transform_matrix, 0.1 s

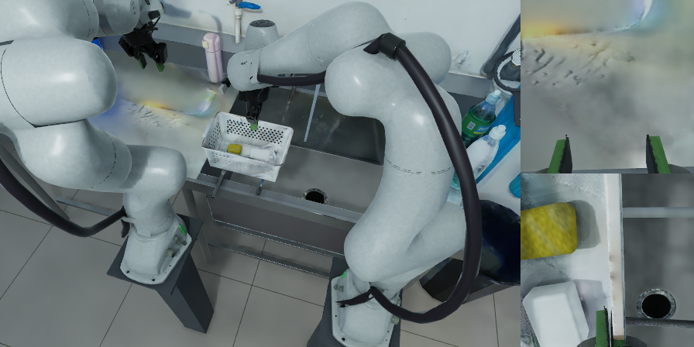R 405 138 467, -14 4 -99, 99 2 -14, 4. L 399 459 641, 20 0 -98, 0 -100 0, 54. Camera -363 -107 1313, 56 16 -81, 28 -96 0
right matrix: -0.010 0.991 -0.137 0.405 0.999 0.016 0.044 0.138 0.046 -0.136 -0.990 0.467; gripper: 0.004
left matrix: 0.979 -0.003 0.204 0.399 -0.003 -1.000 0.000 0.459 0.204 -0.001 -0.979 0.641; gripper: 0.054

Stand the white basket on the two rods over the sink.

right matrix: -0.002 0.993 -0.118 0.412 1.000 0.004 0.015 0.139 0.015 -0.118 -0.993 0.461; gripper: 0.000
left matrix: 0.979 -0.004 0.205 0.399 -0.004 -1.000 0.000 0.459 0.205 -0.001 -0.979 0.641
